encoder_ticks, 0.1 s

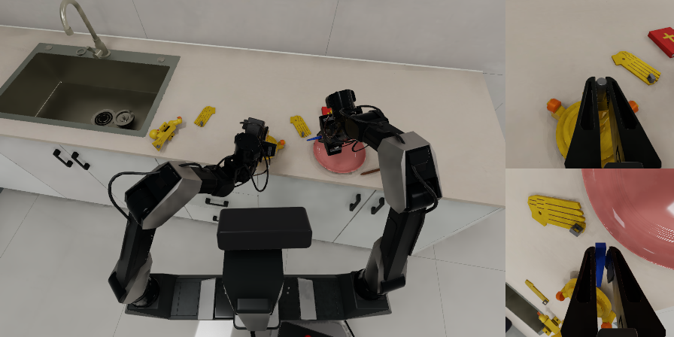R joints 16 111 -86 33 3 91, 417 -218 66, 49 18 -85, -83 -21 -52, 8. L joints -50 121 -71 -39 29 -4, 413 -37 120, 91 -36 -21, -37 -93 0, 10. Camera -115 -7 798, 50 1 -87, -2 -100 -2
2227,3315,1068,2424,2082,3085,8,1480,3427,1238,1605,2383,2001,10

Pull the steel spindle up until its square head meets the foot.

2249,3259,1211,2220,2092,3075,0,1480,3427,1238,1605,2383,2001,0
